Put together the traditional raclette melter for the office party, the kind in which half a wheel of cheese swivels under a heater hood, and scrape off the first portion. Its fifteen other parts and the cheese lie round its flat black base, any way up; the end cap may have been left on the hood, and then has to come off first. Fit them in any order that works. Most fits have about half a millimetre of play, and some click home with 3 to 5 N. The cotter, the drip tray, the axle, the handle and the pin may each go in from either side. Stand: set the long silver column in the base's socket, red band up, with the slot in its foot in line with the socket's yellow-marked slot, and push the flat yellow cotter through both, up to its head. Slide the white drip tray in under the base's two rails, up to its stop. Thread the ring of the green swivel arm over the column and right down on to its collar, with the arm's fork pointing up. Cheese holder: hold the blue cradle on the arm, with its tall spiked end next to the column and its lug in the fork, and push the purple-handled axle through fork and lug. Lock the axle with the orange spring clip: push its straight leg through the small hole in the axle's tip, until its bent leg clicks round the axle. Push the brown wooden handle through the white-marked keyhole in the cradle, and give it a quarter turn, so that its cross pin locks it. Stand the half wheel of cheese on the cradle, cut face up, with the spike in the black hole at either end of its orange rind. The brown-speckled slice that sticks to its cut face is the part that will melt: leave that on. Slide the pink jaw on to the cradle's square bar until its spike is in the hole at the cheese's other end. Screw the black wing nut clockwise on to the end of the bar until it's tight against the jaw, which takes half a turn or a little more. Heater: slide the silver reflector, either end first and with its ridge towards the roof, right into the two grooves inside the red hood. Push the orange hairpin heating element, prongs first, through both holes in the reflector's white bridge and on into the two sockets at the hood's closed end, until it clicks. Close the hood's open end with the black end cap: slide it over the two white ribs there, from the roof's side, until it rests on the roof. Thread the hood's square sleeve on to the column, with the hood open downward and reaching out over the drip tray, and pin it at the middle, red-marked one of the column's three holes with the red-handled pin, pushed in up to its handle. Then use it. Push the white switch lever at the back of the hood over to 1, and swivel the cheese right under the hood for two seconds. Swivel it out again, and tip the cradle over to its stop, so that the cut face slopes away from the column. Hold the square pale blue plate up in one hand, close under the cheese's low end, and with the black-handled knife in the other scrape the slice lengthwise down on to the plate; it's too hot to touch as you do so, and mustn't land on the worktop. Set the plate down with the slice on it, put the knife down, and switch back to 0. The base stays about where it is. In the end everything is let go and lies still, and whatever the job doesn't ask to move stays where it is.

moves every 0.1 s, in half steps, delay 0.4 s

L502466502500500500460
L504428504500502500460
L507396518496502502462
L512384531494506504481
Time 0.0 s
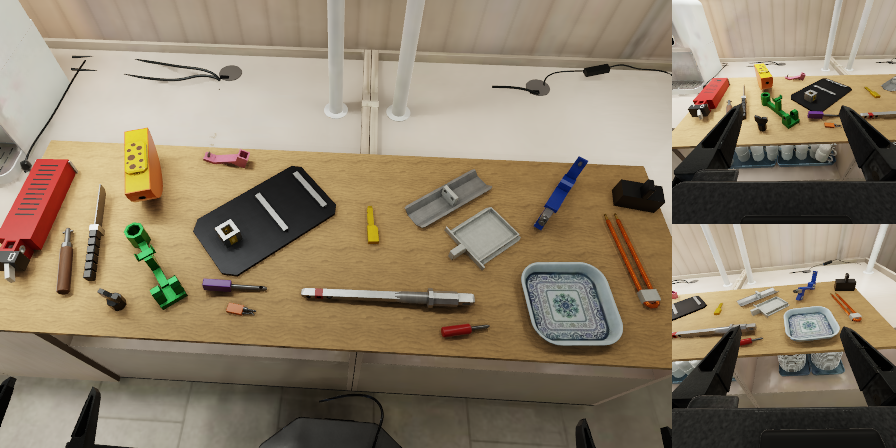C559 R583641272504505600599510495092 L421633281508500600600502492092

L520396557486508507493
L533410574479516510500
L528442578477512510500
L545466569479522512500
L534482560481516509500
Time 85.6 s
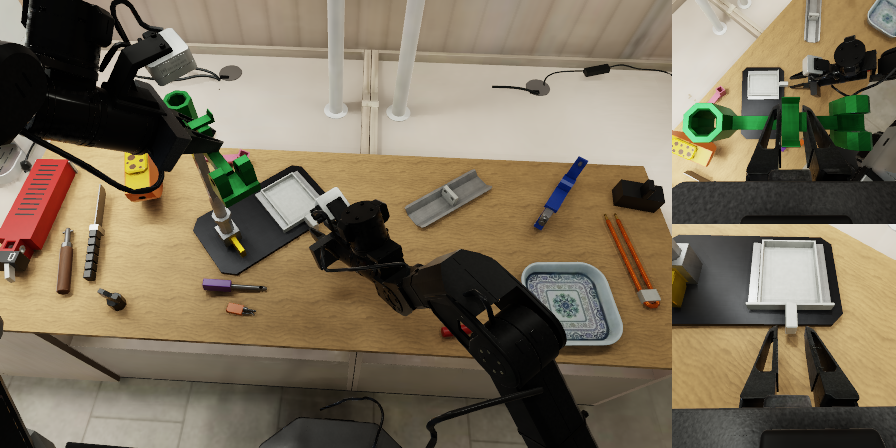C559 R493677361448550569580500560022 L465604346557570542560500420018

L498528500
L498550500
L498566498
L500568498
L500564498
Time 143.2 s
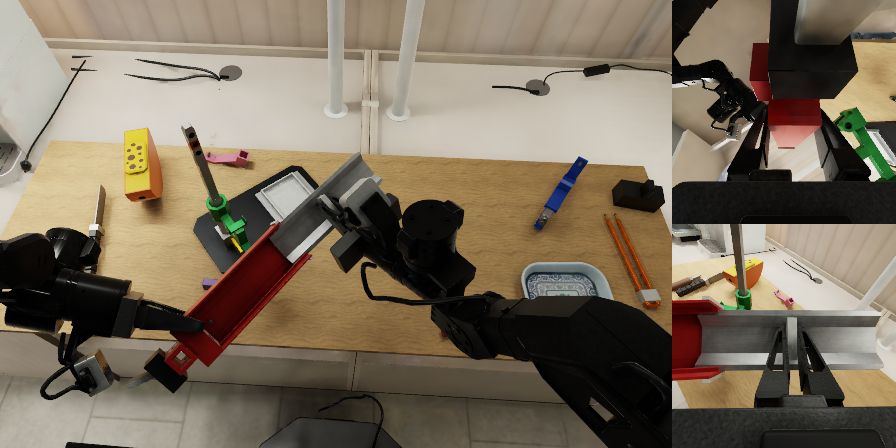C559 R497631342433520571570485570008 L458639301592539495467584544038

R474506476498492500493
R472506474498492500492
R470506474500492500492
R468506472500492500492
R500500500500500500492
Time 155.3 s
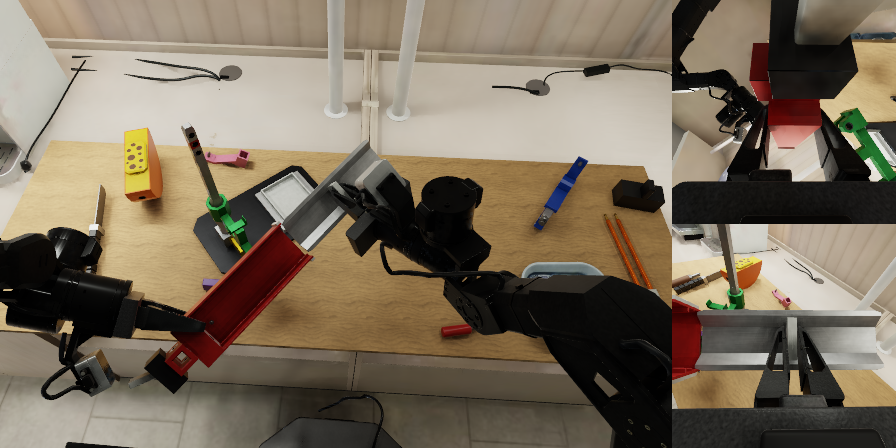C559 R501631348430521568566486573008 L459639301592539495467583544038

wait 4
R500500500
R498496500
R498496500
R498496500
R500494500
R500494500
R500494500
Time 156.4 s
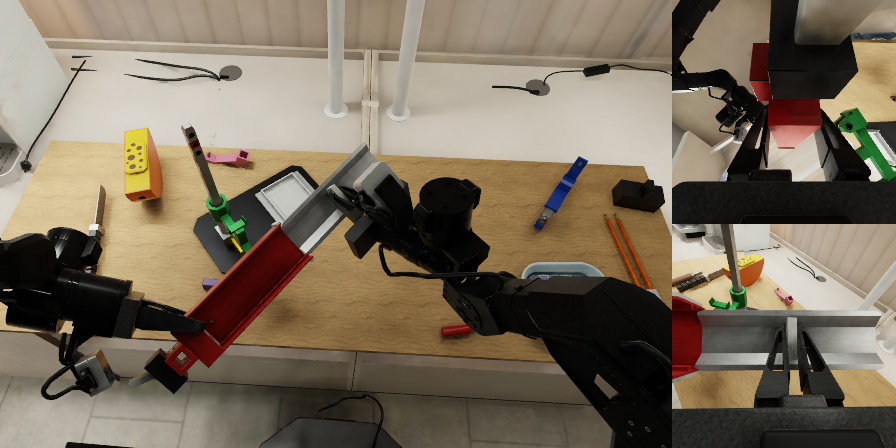C559 R501632347429522567566487574008 L459639301592539495467583544038

R500494500
R500496500
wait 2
R498500498
R498502498
R500504498
R502504498
R500504500
hold
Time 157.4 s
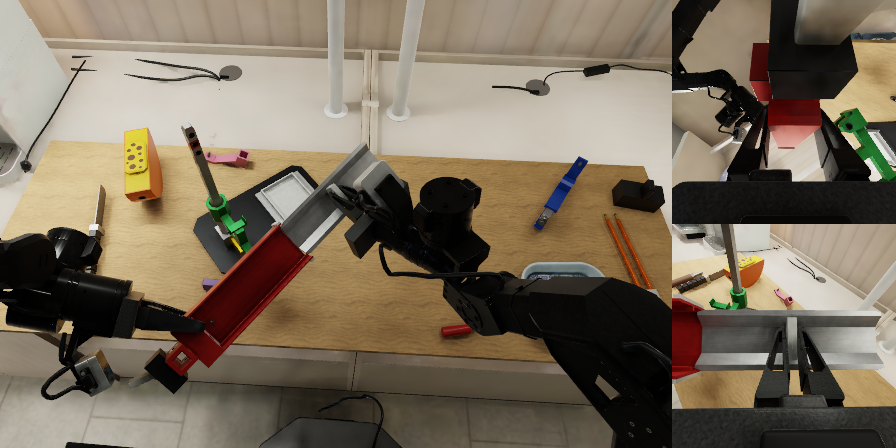C559 R500631347429521567566486574008 L459639301592539495467583544038

hold
R500504500
R500504500
hold
R498504498
R496504494
R494504494
R494502494
R493502492
R489502489
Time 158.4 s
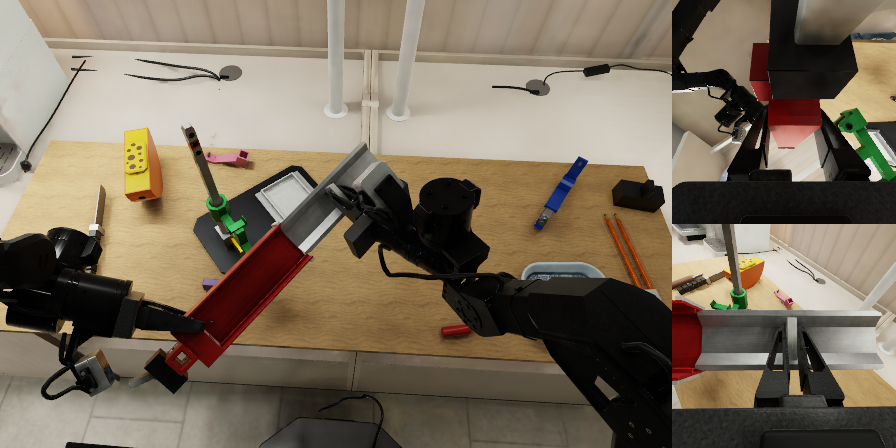C559 R500631347429521567566486574008 L459639301592539495467583544038

R489502487
R489502485
R489502485
R491502489
R491502489
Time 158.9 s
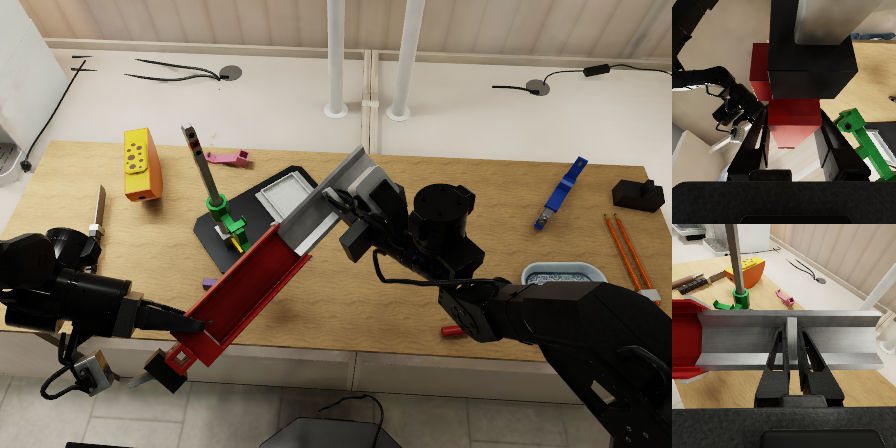C559 R498631345429521568566486573008 L458639301592539495467584544038

R491502489
R491502489
R491502487
R491502489
R491502489
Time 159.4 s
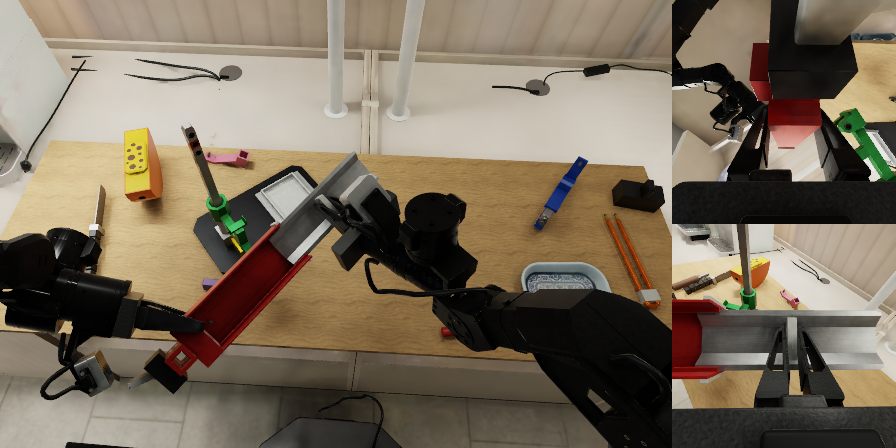C559 R496632343429521567566486574008 L459639301592539495467584544038

R491502489
R491502489
R491502489
R491502489
R491502487
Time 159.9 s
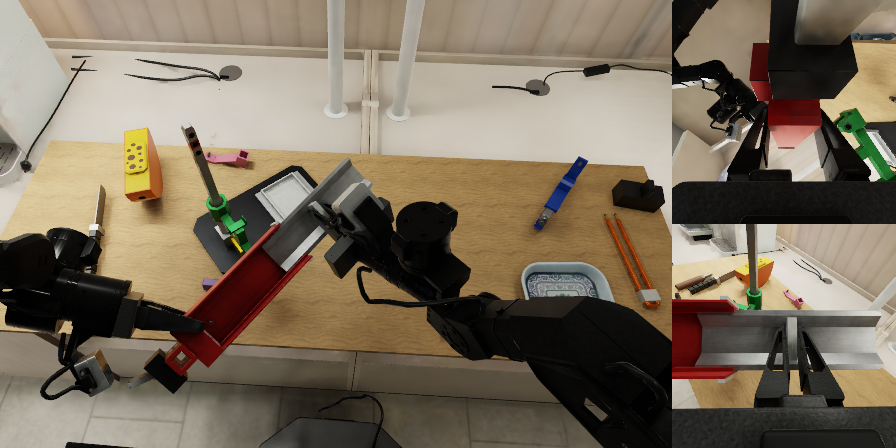C559 R494632340429521567566486574008 L459639301592539495467584544038

R491502489
R491502489
R491502489
R491502489
R489502487
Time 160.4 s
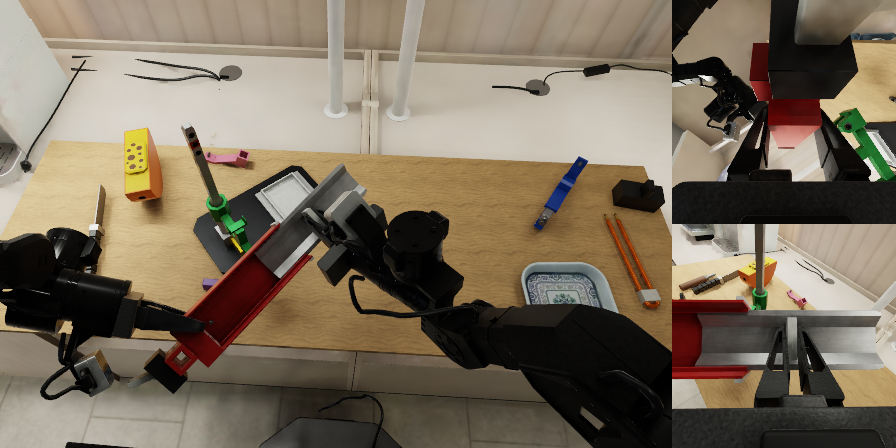C559 R492633337429521567566486574008 L459639301592539495467584544038

R489502487
R489504487
R500500500500500500493
hold
hold
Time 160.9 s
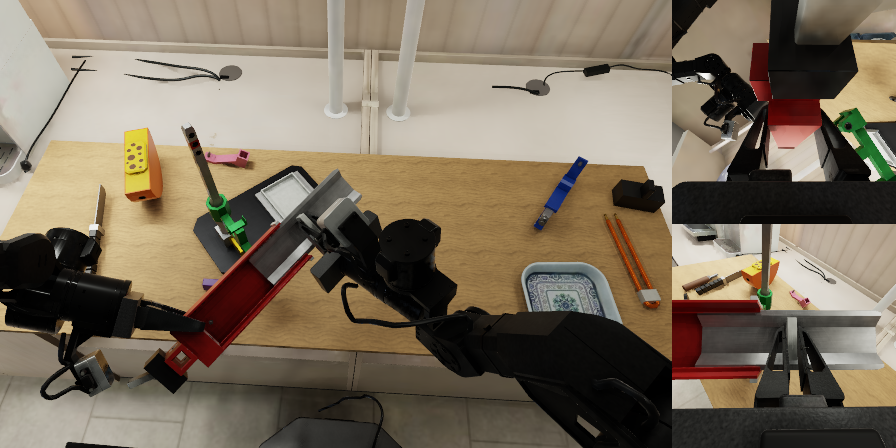C559 R490633336430521568567486573008 L459639301592539495467584544038

hold
R500504502498496500493
R500506506496492500493
R498506502
R496504496
R496504496
R496502496
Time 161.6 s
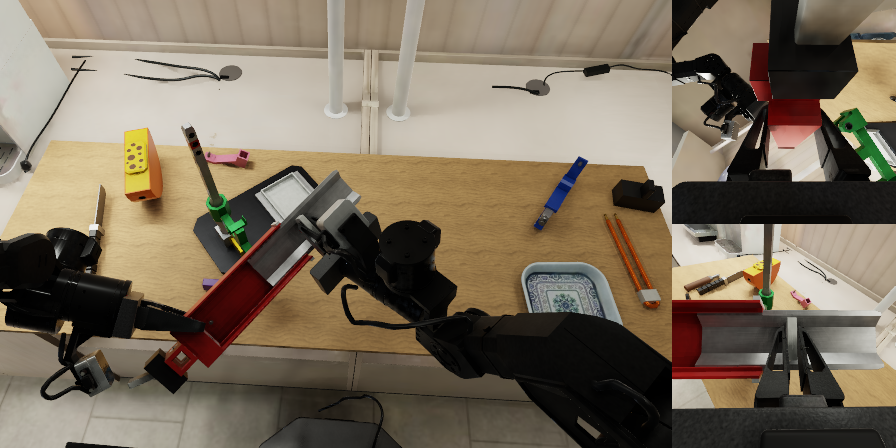C559 R490633335428521566565487575008 L459639301592539495467584544038

R494500494
R491502493
R491502491
R491502491
R489500491
R489500491
